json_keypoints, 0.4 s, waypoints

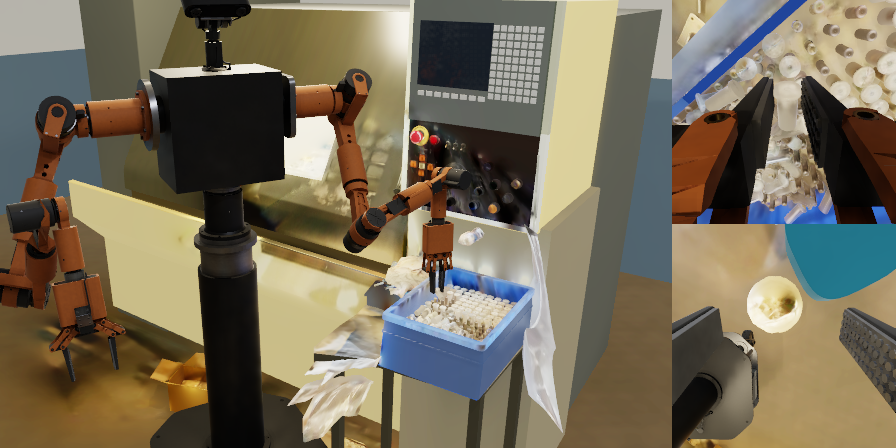R 366 -392 282, 25 4 -97, -1 -100 -4, 72. L 170 566 174, 9 -3 -100, 13 99 -1, 18. Base. Camera 1553 -478 992, -83 43 -34, 46 89 0
{"right": {"points": [336.5, -396.4, 397.9, 366.6, -345.9, 283.6, 365.7, -438.0, 279.9]}, "left": {"points": [158.5, 569.0, 293.3, 172.1, 584.9, 173.6, 167.1, 547.0, 174.1]}, "base": [0.0, 0.0, 0.000]}

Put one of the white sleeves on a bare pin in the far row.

{"right": {"points": [336.8, -395.9, 398.1, 366.3, -346.0, 283.4, 365.7, -438.1, 280.2]}, "left": {"points": [204.1, 587.4, 298.6, 161.1, 606.1, 186.9, 157.8, 572.9, 187.6]}}
